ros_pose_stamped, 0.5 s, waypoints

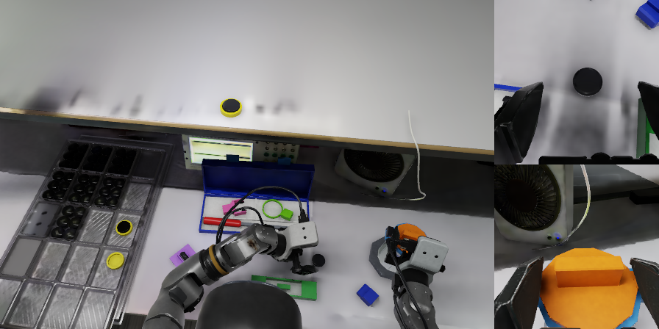R 309 -318 137, 93 -25 -26, -26 -96 0, 67. L 282 -115 51, 14 -77 -63, -98 -18 1, 72. Camera -23 10 820, 57 5 -82, 10 -99 1
right_pose: {position: {x: 0.3087, y: -0.3179, z: 0.1373}, orientation: {x: 0.788, y: -0.107, z: 0.601, w: 0.079}}
right_gripper: {position: 0.0669}
left_pose: {position: {x: 0.2824, y: -0.1152, z: 0.0514}, orientation: {x: 0.696, y: -0.574, z: 0.329, w: 0.279}}
left_gripper: {position: 0.0716}

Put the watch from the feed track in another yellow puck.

right_pose: {position: {x: 0.3088, y: -0.3178, z: 0.1374}, orientation: {x: 0.788, y: -0.107, z: 0.601, w: 0.079}}
right_gripper: {position: 0.0680}
left_pose: {position: {x: 0.2839, y: -0.1284, z: 0.0296}, orientation: {x: 0.695, y: -0.574, z: 0.329, w: 0.281}}
left_gripper: {position: 0.0469}
